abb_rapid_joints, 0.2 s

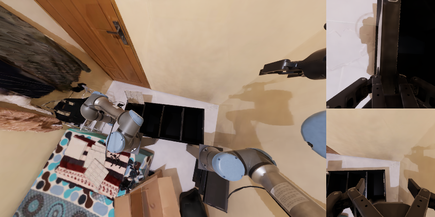R joints -73 -54 -111 -77 82 15, 374 -362 1275, 49 1 -87, -1 -100 -1, 88. L joints -20 -189 -75 -6 80 64, 353 757 293, 16 -7 -98, 8 -99 9, 26. Camera 71 -20 1598, 31 15 -94, 18 -98 -10
T_ROB_R: MoveAbsJ [-72.7,-53.9,-111.3,-76.7,82.1,15.0], vmax, fine, tool0;
T_ROB_R: g_MoveTo 87.6;
T_ROB_L: MoveAbsJ [-19.7,-189.5,-75.4,-5.9,80.0,64.5], vmax, fine, tool0;
T_ROB_L: g_MoveTo 25.9;

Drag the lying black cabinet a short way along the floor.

T_ROB_L: MoveAbsJ [-18.2,-188.9,-76.5,-5.6,80.1,65.9], vmax, fine, tool0;
T_ROB_L: g_MoveTo 0.3;
